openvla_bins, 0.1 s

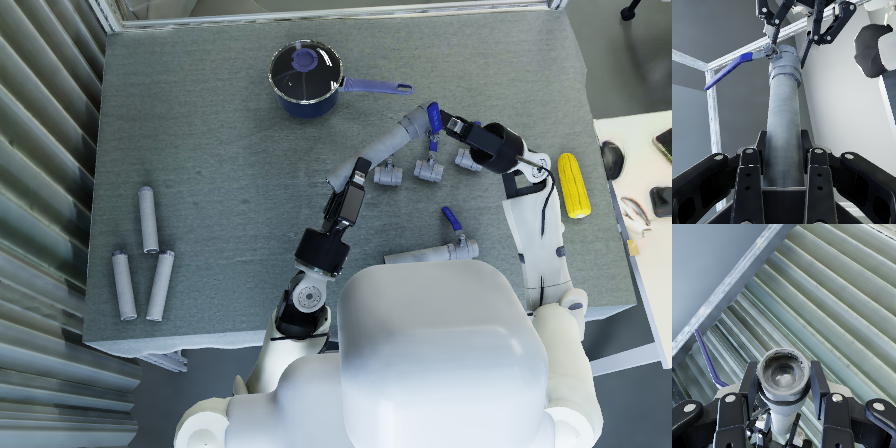R 152 -168 922, -81 -30 -50, -38 -39 84, 43. L 37 -87 906, 40 -92 -2, -18 -10 98, 33. Camera 1277, -1 -33 -94

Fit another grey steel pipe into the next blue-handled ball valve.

127 129 129 123 131 125 0 128 129 130 134 123 129 0
